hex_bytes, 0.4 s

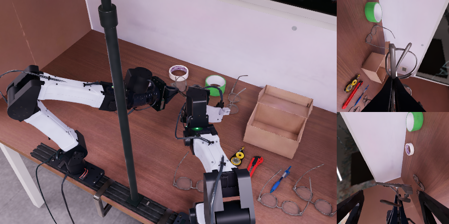R 82 759 804, 2 28 96, -20 94 -27, 76. L 21 775 855, 77 32 56, 19 -94 27, 4. Camera 1021, 0 72 70, 100 0 0

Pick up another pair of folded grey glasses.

8187E18C182E80980B31C800800800800800800FFF
